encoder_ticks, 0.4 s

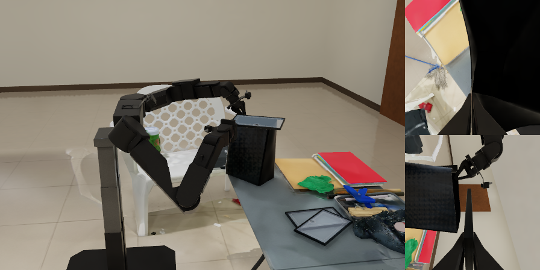R joints -49 32 26 -112 27 43 -14, 579 -53 378, 45 89 1, -2 0 100, 10. L joints 93 -47 -80 88 79 2 -70, 685 230 330, 53 -18 -83, -59 -78 -21, 2. Torso joints 100. Base. Camera 270 -1754 958, 9 93 -34, 100 -10 0
1493,2410,2348,769,2360,2537,1889,10,3102,1516,1132,3045,2945,2070,1249,2,100,0,0,2048

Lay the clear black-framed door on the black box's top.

1464,2330,2408,806,2401,2536,1909,0,3102,1516,1132,3045,2945,2070,1248,0,100,0,0,2048
